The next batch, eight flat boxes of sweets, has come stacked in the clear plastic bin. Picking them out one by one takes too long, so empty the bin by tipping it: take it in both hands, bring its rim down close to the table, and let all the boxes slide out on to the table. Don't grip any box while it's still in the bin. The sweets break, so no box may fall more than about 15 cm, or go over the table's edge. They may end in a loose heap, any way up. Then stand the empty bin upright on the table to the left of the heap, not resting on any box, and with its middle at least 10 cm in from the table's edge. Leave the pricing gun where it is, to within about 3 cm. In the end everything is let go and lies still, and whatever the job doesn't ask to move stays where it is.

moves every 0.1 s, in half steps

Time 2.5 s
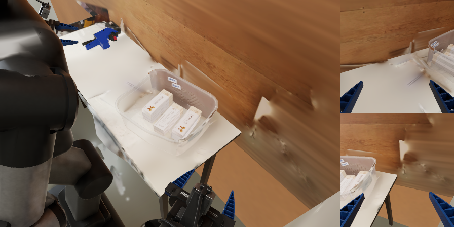C550 R524634309551526582585499447101e428620275 L396634471593527524525499403101e332617389

R502502509497500503500 L509502495497500503500
R503502519495500504500 L519504491495498504500
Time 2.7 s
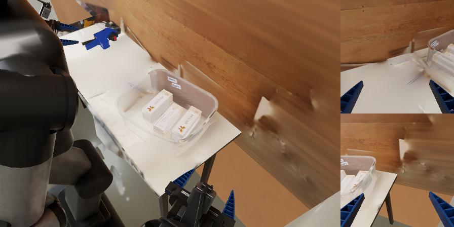C550 R524635310551528582585500447101e428620274 L397634471593528524526498403101e332617389

R507504542491498508492e493482474 L540506482492496509493
R511508559485498513492e500474460 L555510471487494516493e469470482
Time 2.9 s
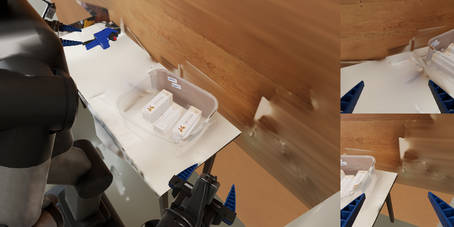C550 R526635314550533580585502447096e428619272 L402635469591533526529496404097e331616387

R508514583479494518492 L577510460483494520492e458462491
R513512597476494521500 L589518450477494525495
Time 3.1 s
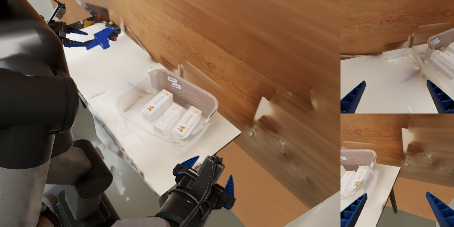C550 R527638322546544577584505447092e431617269 L409637465587543526533490406092e327613387

R517506609473494521494 L601514445478494527493
R520504612473494521495e612488477 L602510447478494527495
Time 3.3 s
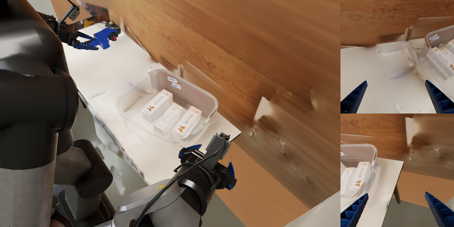C550 R529639333541556572584508446088e441616266 L419639460580554524538484409088e327613392

R520504615473492521494e643482488 L607508447478494527494
R518508613471490522500 L609508449478494530500
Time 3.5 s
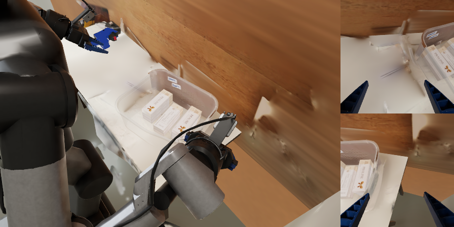C550 R531641343534567566584511446084e456614266 L429641455572565522544480413084e332616403

R520508612471490525494 L609506451477494528494
R523510607470492526495e677448561 L607506453477494528495e617504666
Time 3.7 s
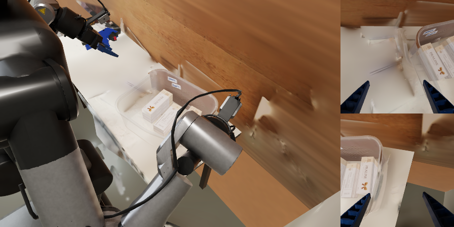C550 R533643354525577559583514446081e473611272 L439642450564575517551476417081e343619419

R522510600468492525493e662434577 L598510455475492529494e599436697
R520514588467492526495 L586516462476494531495
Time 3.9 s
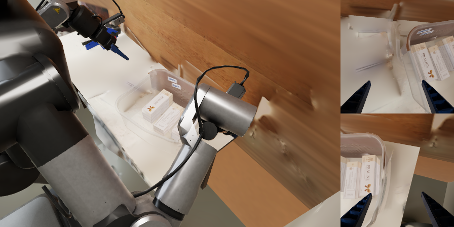C550 R535645363515586550583516446076e488605280 L449644445555583511557472422077e354613437

R518516582470494526494 L572524470476494534494
R516516576470496526500e592424616 L566526472475492535495e624416591
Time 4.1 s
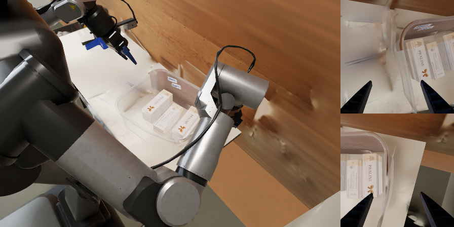C550 R536648371505592540582519446073e498600292 L456647441544590503563472427073e366604449

R508522562470496526494e576414609 L554528477475490532494e612432557
R514524544468496525495 L545530482475490529495
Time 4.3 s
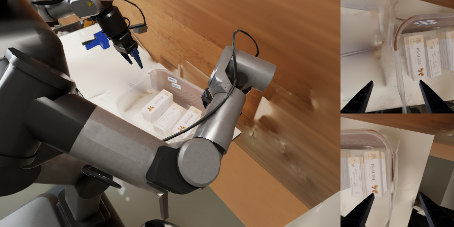C550 R536651376494595529580522444069e505592303 L461650439533594496569473433069e377598454

R508524530474498522494 L531530487478492527494
R501520523479500518500 L522526489481492521500e559476504
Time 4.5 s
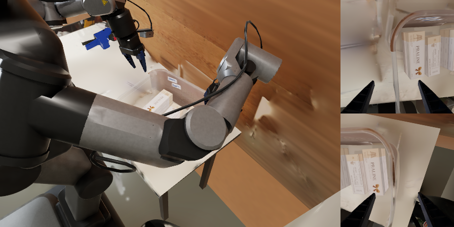C550 R536654379486597521579523443066e508586314 L464654437525596489573474437066e385596455

R501516510484500512494 L512518495489494515494
R501510507490500506495 L506512498492496509495
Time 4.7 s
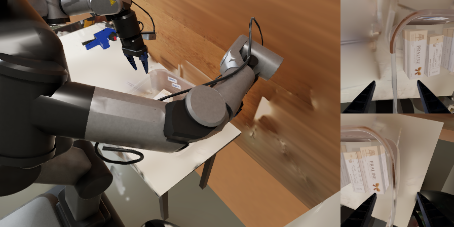C550 R536656380483597516578523442062e508584320 L465655437520597486576475440062e388595455

R503504503 L500506497495498504500
Le501484507
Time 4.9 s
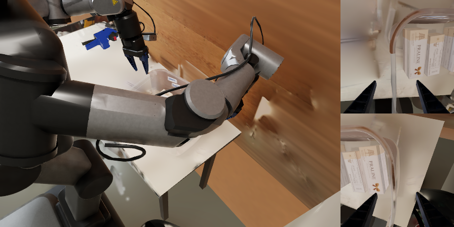C550 R536656380482597515578523441061e508583322 L465656436519597484576475440061e389595455

Le499484508
hold
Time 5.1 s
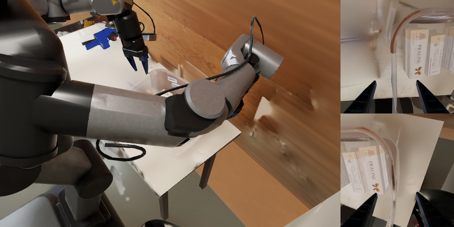C550 R536656380482597515578523441061e508583322 L465656437519597485576475440061e389593456

hold
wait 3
R498506501 L503508497
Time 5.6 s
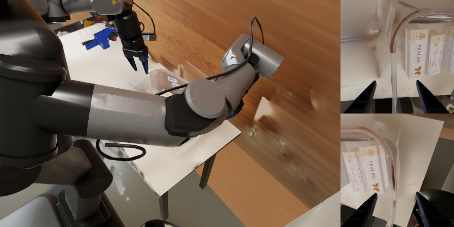C550 R536656380482597515578523442061e508583323 L465656436519597485576475440061e389593456

R497514503 L503514497
R494534505 L506532495
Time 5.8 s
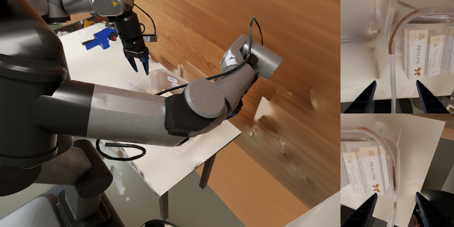C550 R536658381482597515578523442061e508584323 L466658436520597485576475440061e389594455

R491550505 L508550493e509498498
R485560505e495510507 L508560491e510500497
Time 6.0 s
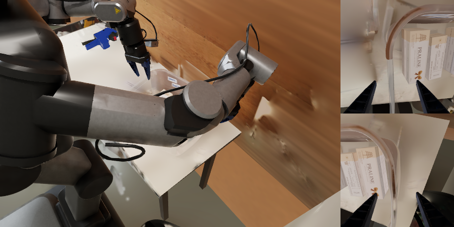C550 R534663382482597515578524442061e507585324 L467663435520597484576475440061e390594455

R487562506e495508510 L507558496
R494558500 L509556492
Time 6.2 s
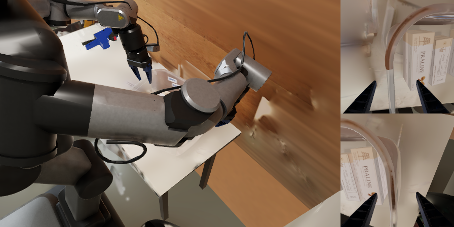C550 R534669382482597515578524442061e506586326 L468669434520597485576475440061e391596454

R490552506 L506556492
R490540503500500500479 L503542495500500503480
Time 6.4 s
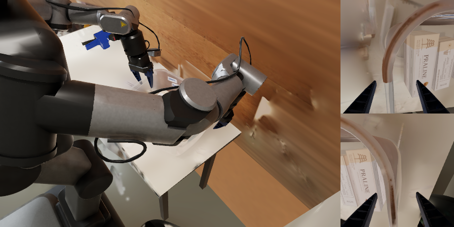C550 R532674383482597515578523442056e505588327 L469674434519597485576475440056e392598452

R494528500500500500480 L502528496500500503480
R500514500500500500460 L502512499500500500460
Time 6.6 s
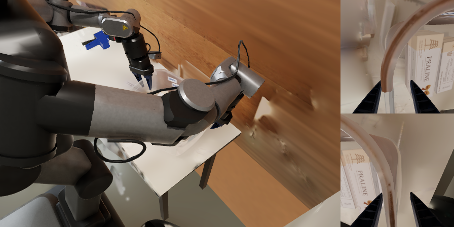C550 R532676383482597515578524442035e504589328 L469676433519597485576476440036e393599451

R500506500500500500460 L500504500500500500460
R502500499500500500472 L498502501500500500472
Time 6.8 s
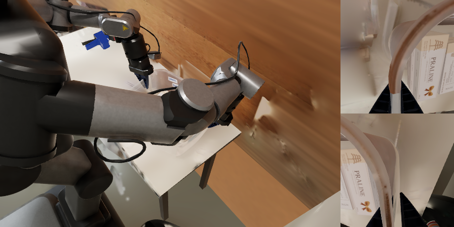C550 R533677382482597514578522442011e504589328 L468677434518597485577477440010e393599451

R495498507501500502491 L505500496500500497491
R495498507501500502490 L505498496499500498491
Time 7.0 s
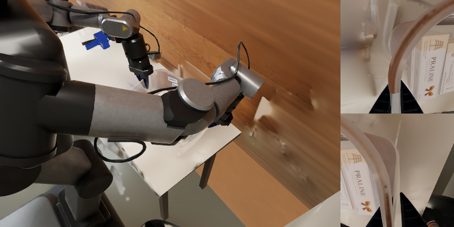C550 R533677382482597514578522442011e504589328 L468677434518597486577477440010e393599451

R495498507501500502490 L505498496497500497491
R497492505 L505494496
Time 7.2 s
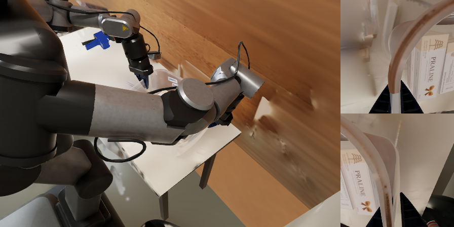C550 R533677382482597514578522442011e504589328 L468677434518597485576476440010e393599451

R495486504 L505488496
R497478505 L505478496
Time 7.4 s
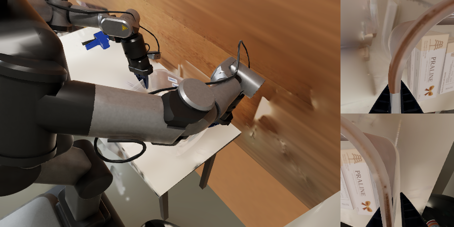C550 R532676382482597513578522442011e504589328 L468676434518597485577476440010e392599452

R498474507 L506472498
R499482508e511482491 L507480499
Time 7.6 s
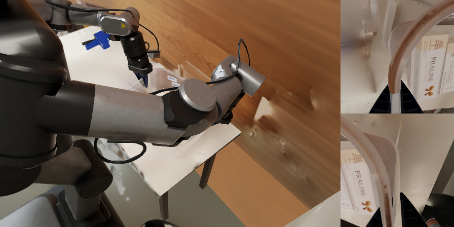C550 R532674382482597513578523442011e505588327 L468674434518597485577476440010e392598452

R501488507e508484493 L508488501
R500492506 L509492498
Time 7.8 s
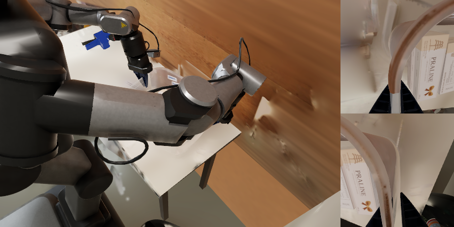C550 R532674382482597514578523442011e506586327 L468674434518597485577476440010e392598452

R501494507 L509492498
R501496507 L509492498
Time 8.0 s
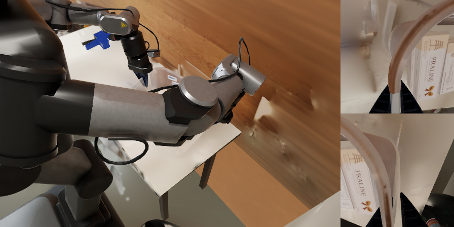C550 R532673382482597514578523442011e506586327 L468674434518597485577476440010e392598452

R501496507 L509492498
R500496506 L506494498
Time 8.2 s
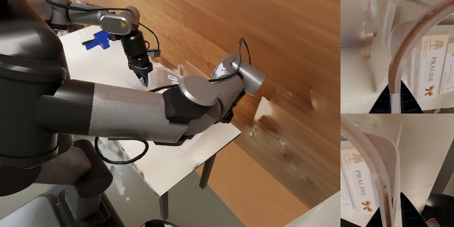C550 R532673382482597514578523442011e506586326 L468674434518597485577476440010e392598452

R498498504 L506494498
R498498504 L506494498
R500490506506500498490 L507488499505502496491
R501484507509500495490 L508480501508502493491
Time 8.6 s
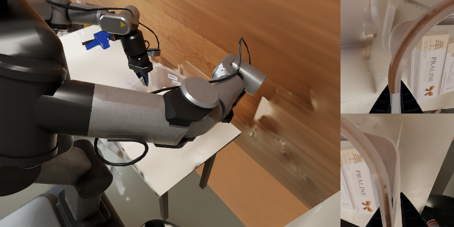C550 R533672382483597516578523442011e507586324 L468672434520597487576476440010e392597453

R502470509516502488490 L512466505515504487491
R503458510524504482490 L518456511521504482491
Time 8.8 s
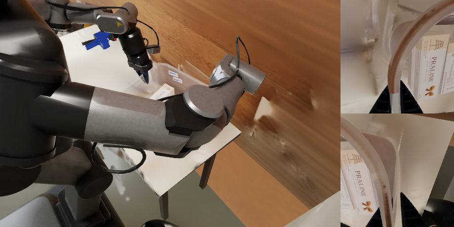C550 R534669383489597522578522442011e508585316 L469669436524597494574477437009e390598452

R501450502529504478490 L522450510523508475492
R496450495527506477490 L521450506525510473492
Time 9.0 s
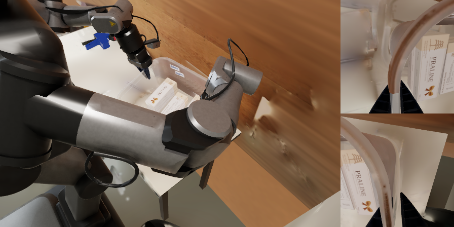C550 R534664383498595532579521442011e509583305 L472664437533595502570477433010e387601451

R491454489527508477490 L517452504526512475491
R487456485529510475490 L518454503525514473491
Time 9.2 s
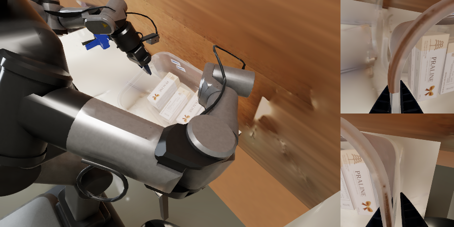C550 R534659382508591541578520440011e508580295 L473659439541591509566478428010e384603451

R490460482526510475490 L524458503525514473492
R496462483525510473490 L531462505525516473491e476532478
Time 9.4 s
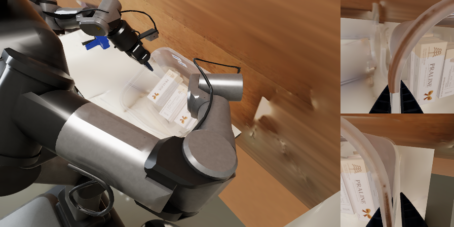C550 R534655380519586548577518438011e506578286 L476654440550585516559479422010e382604450

R498466486525512473490 L535468507523516472491e477544470
R500470487525510473490 L538472507521514472491
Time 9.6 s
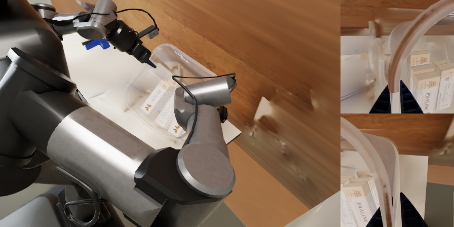C550 R534652379529579554575516436011e504577279 L480651441559578519553480417010e379608447

R501472489525508471490 L536472506521514472491
R501472489525508471490e440570443 L534474503522512470491e470542460
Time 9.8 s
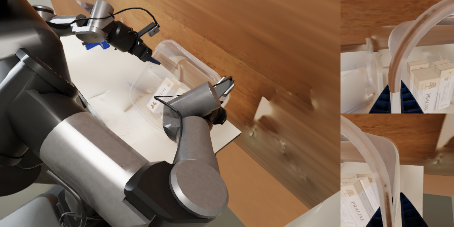C550 R535648378540570559574513434011e499581274 L484648443568569523547482413010e376610445

R497482487523508472490e422598446 L526484496521512472491e465556443
R495486485525510473490 L525486495519508470491
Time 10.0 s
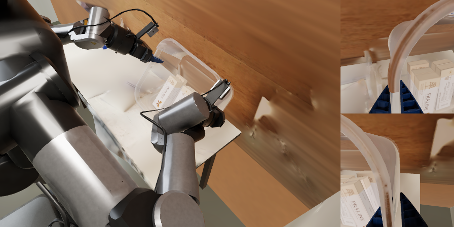C550 R536646376549560563573510433011e492590269 L487646443576560525542485410010e373615440

R495492491514504485490 L512494492511504482491
R500496497514502483490 L513498494511504482491
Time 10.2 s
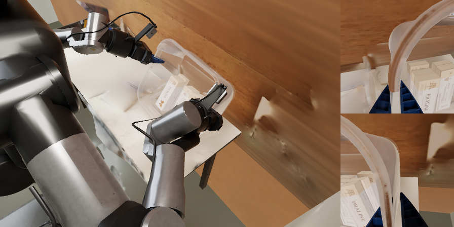C550 R536646375554554565572509432011e485596267 L489646443580554527540486409010e371619436

R514490504521500472490e385606496 L524492498519504473491e476580365
R517502504524500469490e341638518 L524504498521502469492e488602281
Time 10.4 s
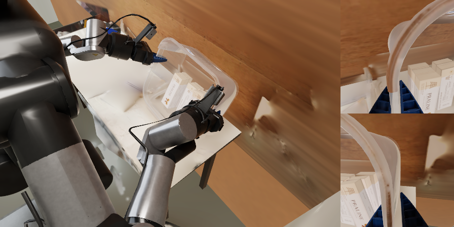C550 R538646375559544568574505433011e474607267 L492645443585544529536492407010e369625424

R518508503526502472490 L521514497515498466491e497572288
R514508507525502473490 L517518501514496467491e501530360
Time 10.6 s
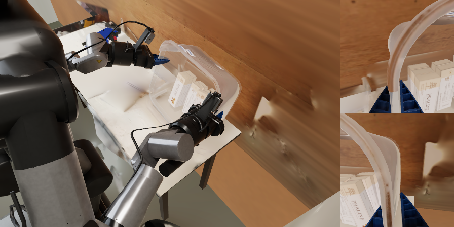C550 R540647376563531571574503433011e460617271 L494646444590531532536493407009e369631405

R511512509520500477490e424550547 L513520500512498474491
R508512509517500480490 L511518498511502480492
